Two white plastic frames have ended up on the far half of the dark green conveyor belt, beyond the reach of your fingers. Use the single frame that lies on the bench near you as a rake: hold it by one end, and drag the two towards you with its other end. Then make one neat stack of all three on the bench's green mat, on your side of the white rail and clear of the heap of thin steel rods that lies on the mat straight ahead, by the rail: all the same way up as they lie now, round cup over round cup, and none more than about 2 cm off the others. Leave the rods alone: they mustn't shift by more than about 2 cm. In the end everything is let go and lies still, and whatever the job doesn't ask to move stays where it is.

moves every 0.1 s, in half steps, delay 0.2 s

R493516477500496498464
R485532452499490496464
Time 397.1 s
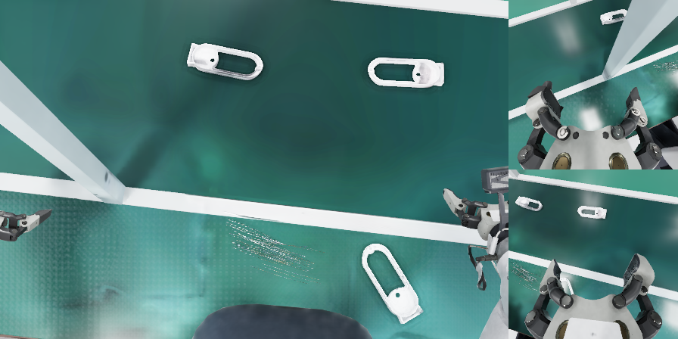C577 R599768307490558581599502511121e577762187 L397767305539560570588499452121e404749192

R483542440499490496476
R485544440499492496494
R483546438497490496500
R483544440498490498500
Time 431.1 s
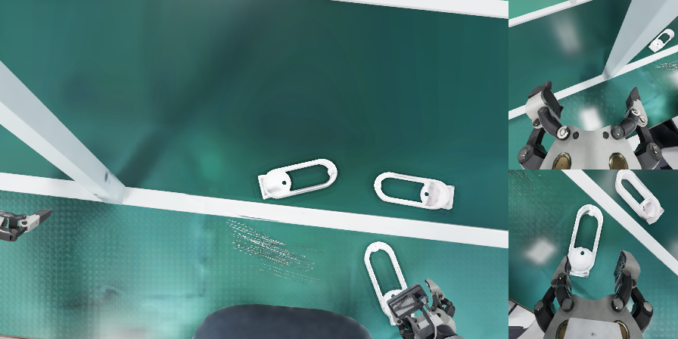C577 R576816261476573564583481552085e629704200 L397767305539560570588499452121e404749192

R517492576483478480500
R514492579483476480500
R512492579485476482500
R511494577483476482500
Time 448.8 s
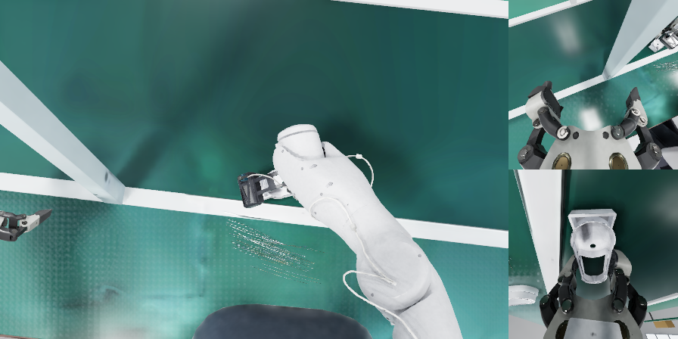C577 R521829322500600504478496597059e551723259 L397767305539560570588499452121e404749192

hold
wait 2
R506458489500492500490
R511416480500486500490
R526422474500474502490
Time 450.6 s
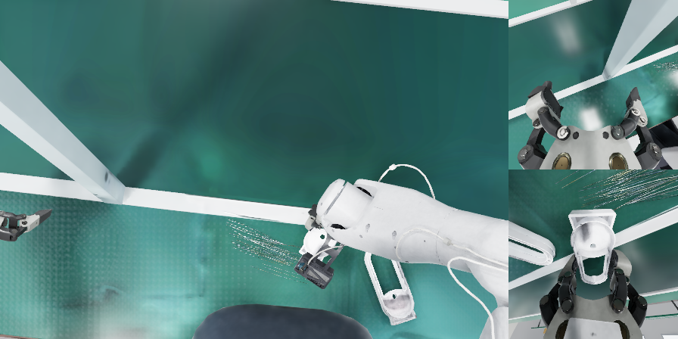C577 R538815292496600503415495553059e586695261 L397767305539560570588499452121e404749192

R535490448500462500490
R535490448502462500490
R533490447500462500490
R534492446500462500490
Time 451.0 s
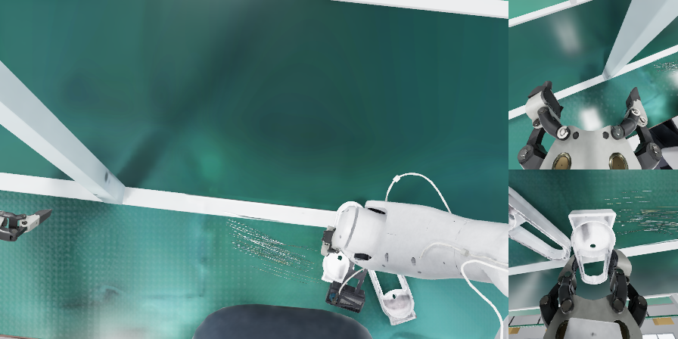C577 R544814281496600503404496526059e589687259 L397767305539560570588499452121e404749192

R535492448500462500490
R533492451500466500490
R526492460500472500490
R521492467500478500490
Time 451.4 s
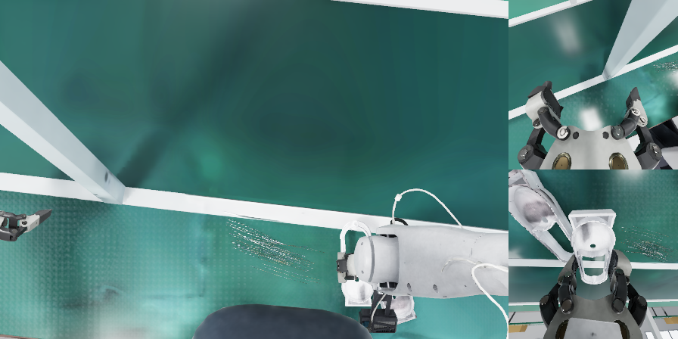C577 R551813271495600502400495498059e592682257 L397767305539560570588499452121e404749192

R511494482500488500490
R508496487500490500490
R508496487500488500490
R510496482500488500490
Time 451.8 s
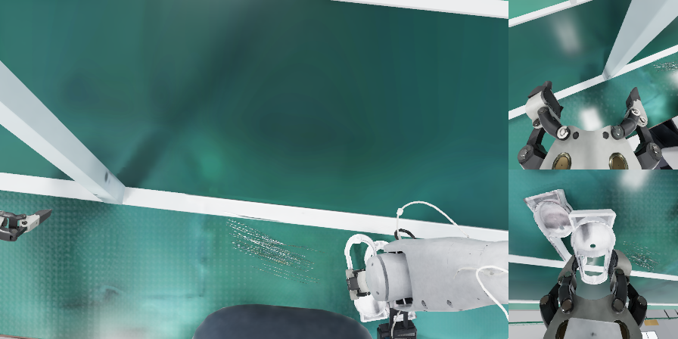C577 R554812265495600501401496485059e592678256 L397767305539560570588499452121e404749192

R508496487500490500490
R506498489500490500490
R507498491500490500490
R506496489500490502490e507496495
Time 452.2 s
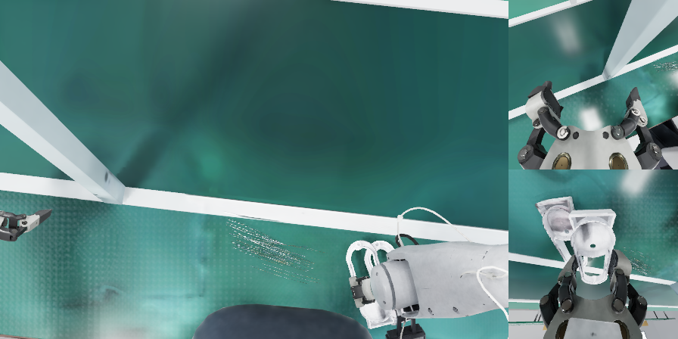C577 R556812262496600501403496477059e592677256 L397767305539560570588499452121e404749192

R505496491500494502490e509496495
R501498496
hold
hold
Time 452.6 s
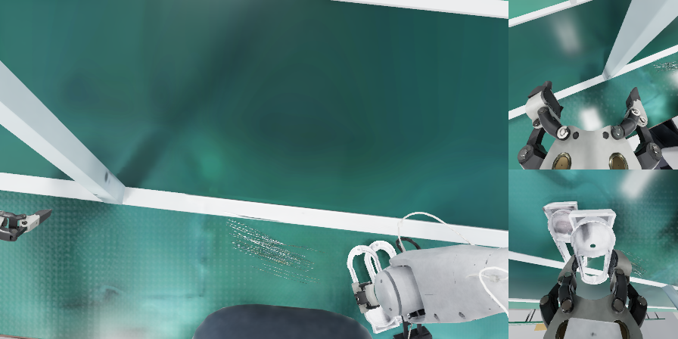C577 R557812259495600500404495471059e593676255 L397767305539560570588499452121e404749192

hold
R524502509
R543504514500498500490
R547506515
R534508513
R528510510500500498490
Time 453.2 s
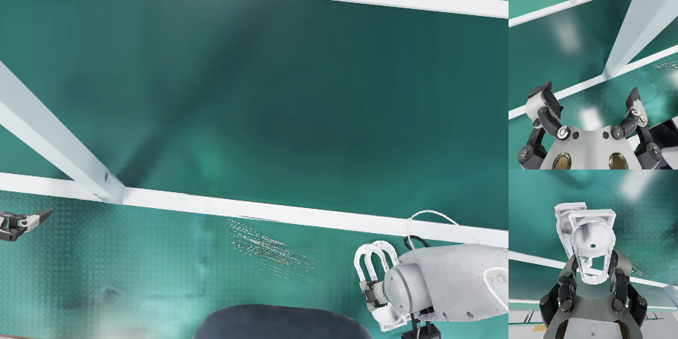C577 R563812261495600500405495470059e594675254 L397767305539560570588499452121e404749192

R526510508
R519510505
R514508502
R508510499
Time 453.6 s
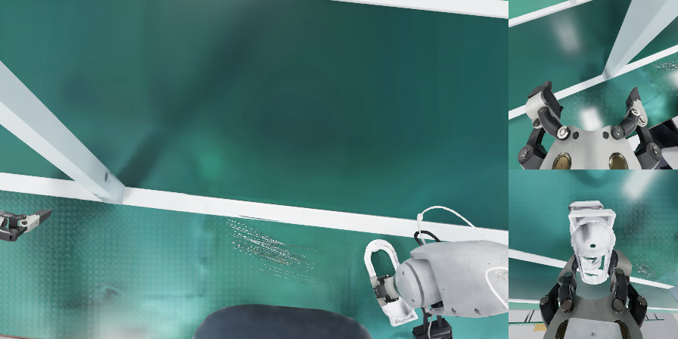C577 R567814263496600500405496470059e595676254 L397767305539560570588499452121e404749192

R504514499
R502516500
R500516500
R500510500
